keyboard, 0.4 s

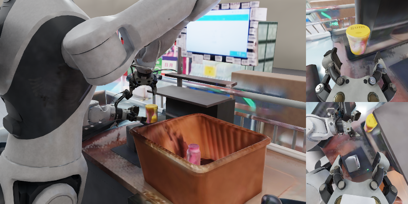R -50 263 1088, -12 81 58, 98 -1 21, 94. L -57 421 1249, 92 20 35, 35 0 -94, 103. Camera 483, 0 27 96, 100 1 0

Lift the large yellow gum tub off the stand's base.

L> d25 f4 w9 x1
